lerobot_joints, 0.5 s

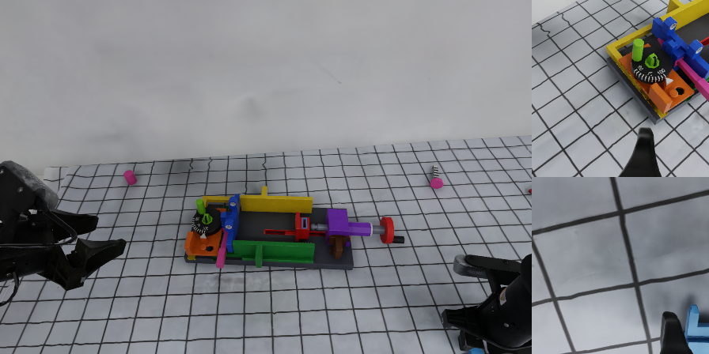R joints 10 85 -27 0 36 19, 185 -271 20, -1 0 -100, -20 -98 0, 34. L joints 35 66 -39 -59 62 99, 276 274 207, 60 -49 -63, -63 -78 1, 59. Camera 24 39 577, 69 2 -72, -1 -100 -4
{"right_j1.pos": 10.3, "right_j2.pos": 85.1, "right_j3.pos": -27.5, "right_j4.pos": 0.2, "right_j5.pos": 35.6, "right_j6.pos": 19.2, "right_grip.pos": 34, "left_j1.pos": 34.5, "left_j2.pos": 66.2, "left_j3.pos": -38.9, "left_j4.pos": -59.3, "left_j5.pos": 62.2, "left_j6.pos": 99.0, "left_grip.pos": 59}

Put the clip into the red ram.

{"right_j1.pos": 10.1, "right_j2.pos": 86.4, "right_j3.pos": -26.2, "right_j4.pos": 0.1, "right_j5.pos": 32.7, "right_j6.pos": 19.4, "right_grip.pos": 30, "left_j1.pos": 34.5, "left_j2.pos": 66.2, "left_j3.pos": -38.9, "left_j4.pos": -59.3, "left_j5.pos": 62.2, "left_j6.pos": 99.0, "left_grip.pos": 60}
